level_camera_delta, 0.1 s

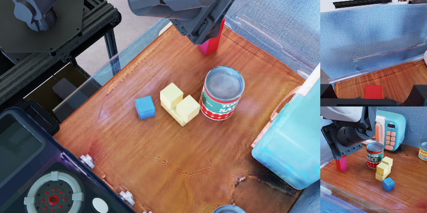R 89 475 408, 70 57 43, 52 0 -85, 44. Camera 552, 0 89 45, 100 0 0

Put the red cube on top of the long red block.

R493486498500500500518
